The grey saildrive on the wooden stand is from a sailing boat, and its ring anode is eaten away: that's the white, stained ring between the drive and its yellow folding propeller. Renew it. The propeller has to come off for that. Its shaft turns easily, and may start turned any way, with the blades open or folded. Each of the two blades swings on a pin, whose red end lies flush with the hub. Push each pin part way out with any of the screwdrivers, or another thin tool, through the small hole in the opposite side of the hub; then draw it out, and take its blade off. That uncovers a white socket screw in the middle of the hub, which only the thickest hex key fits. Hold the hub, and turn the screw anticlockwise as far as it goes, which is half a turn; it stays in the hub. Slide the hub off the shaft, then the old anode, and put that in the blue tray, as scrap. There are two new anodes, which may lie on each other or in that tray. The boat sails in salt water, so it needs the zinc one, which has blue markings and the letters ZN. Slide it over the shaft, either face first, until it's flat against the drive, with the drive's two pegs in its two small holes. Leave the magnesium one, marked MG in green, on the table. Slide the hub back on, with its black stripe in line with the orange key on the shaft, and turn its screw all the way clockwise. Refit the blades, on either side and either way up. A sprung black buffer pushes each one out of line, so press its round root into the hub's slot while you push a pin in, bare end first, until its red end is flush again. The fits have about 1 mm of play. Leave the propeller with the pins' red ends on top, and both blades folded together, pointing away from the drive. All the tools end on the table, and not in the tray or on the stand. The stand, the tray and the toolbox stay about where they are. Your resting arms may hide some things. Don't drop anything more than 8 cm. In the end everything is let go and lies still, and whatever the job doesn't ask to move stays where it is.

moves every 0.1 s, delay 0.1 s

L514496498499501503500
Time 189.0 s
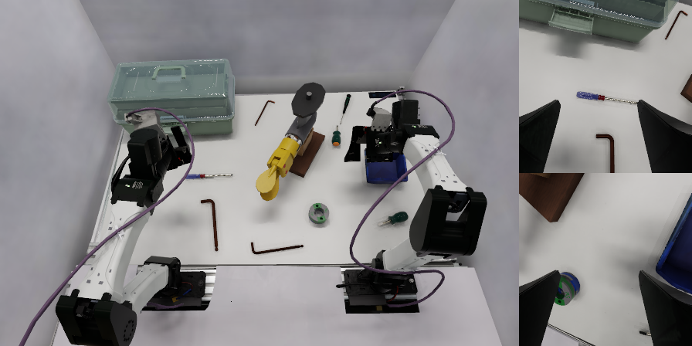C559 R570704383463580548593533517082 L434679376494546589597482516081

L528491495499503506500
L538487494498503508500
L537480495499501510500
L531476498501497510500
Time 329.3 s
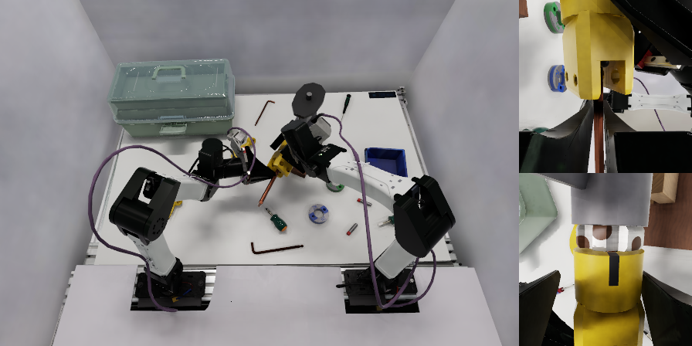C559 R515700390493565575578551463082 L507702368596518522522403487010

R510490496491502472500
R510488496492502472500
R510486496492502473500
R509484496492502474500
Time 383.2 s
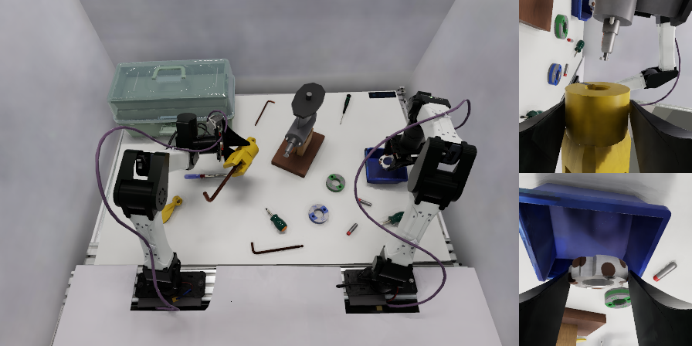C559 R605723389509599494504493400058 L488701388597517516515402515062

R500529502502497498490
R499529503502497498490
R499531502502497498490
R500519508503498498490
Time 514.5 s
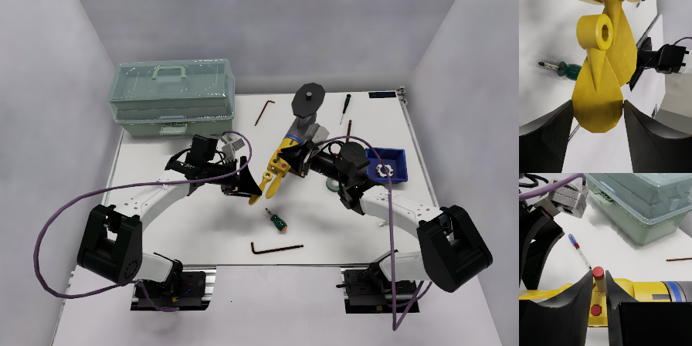C559 R509678371413495549549496587012 L494702351584554511554422469052

R497486498503499504490
R499490499502500502490
R500493500
R500495500
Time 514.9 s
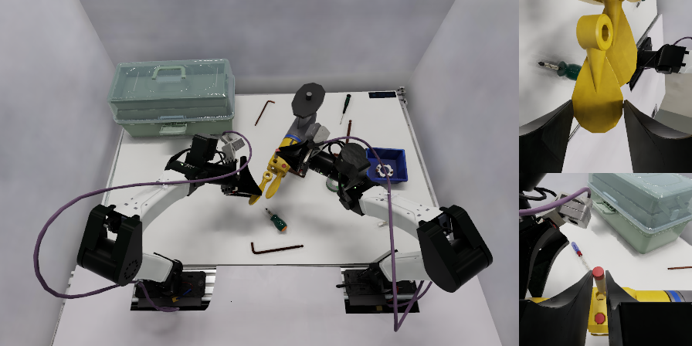C559 R508676371413492549549496587012 L494702351584554511554422469052

R500495500
R500495500
R500496500
R500496500
R500497500
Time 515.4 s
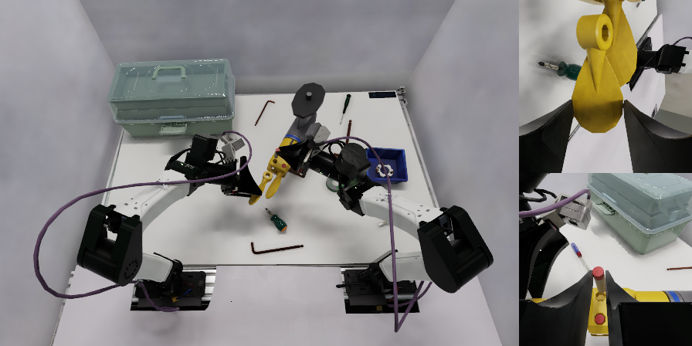C559 R508675370413491549549496587012 L494702351584554511554422469052

hold
hold
hold
hold
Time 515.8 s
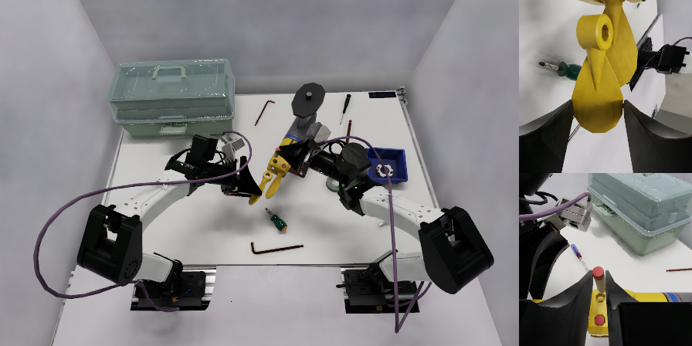C559 R508674370413491549549496587012 L494703352584554511554422469052

hold
hold
hold
hold
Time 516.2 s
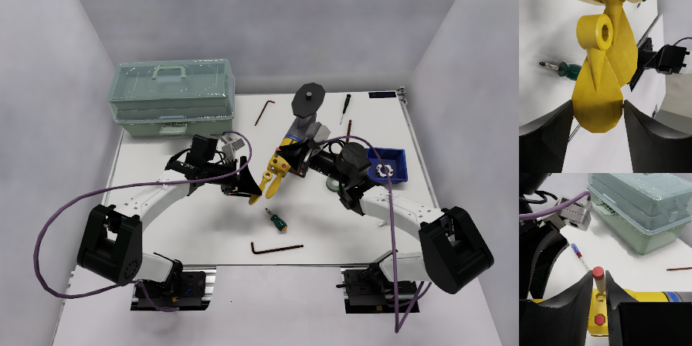C559 R508675370413491549549496587012 L494703352584554511554422469052

hold
R501503501498500501490 L502499503
R501506502496500502490 L503498505
R502508502495500503490 L504498506
R502510503493500503490 L504500506
R502510502494500503490 L503504503
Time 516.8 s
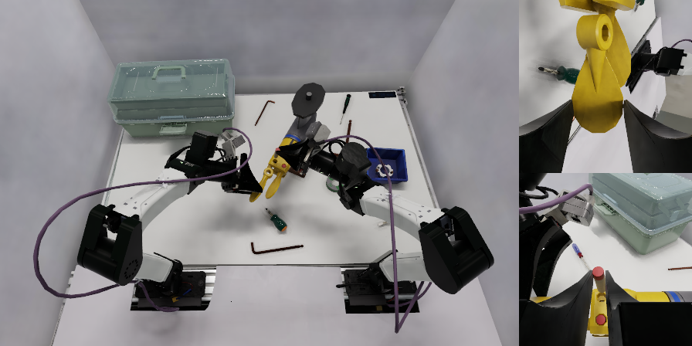C559 R508674370413491549549498587012 L494701353584553512554422468052

R501511502495500502490 L502505501
R501511502497500501490 L501505499
R501511502 L501505498
R502511502 L501505498
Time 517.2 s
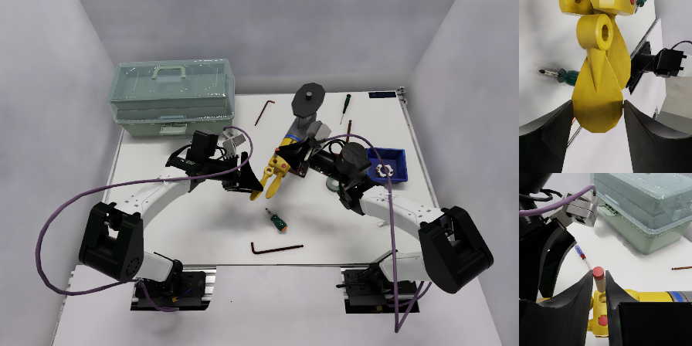C559 R508674370413491549549500587012 L495701354584553512554422468052

R502511502 L501505499
R502511501 L500504499
R502510501 L500502499
R502508500
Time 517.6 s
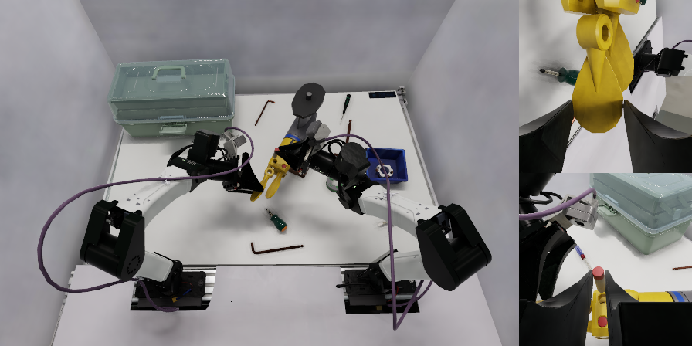C559 R508676371413491549549502587012 L495702354584554511554422469052

R502505499
R501503499
hold
hold
